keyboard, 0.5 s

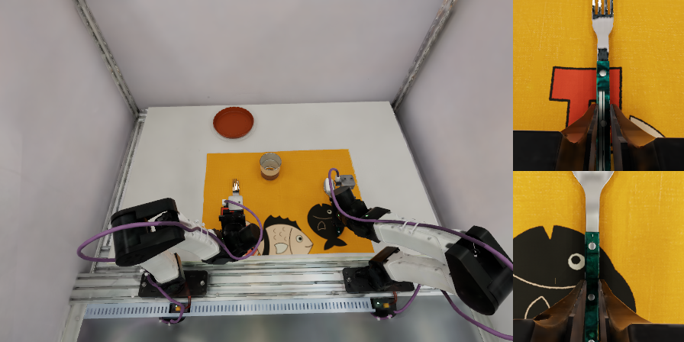R 260 892 408, -3 75 66, 100 -1 5, 12. L -83 893 398, -3 41 91, 100 0 4, 12. Camera 916, -1 83 55, 100 1 0

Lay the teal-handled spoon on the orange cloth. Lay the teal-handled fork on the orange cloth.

R> x12 L> d1 x12
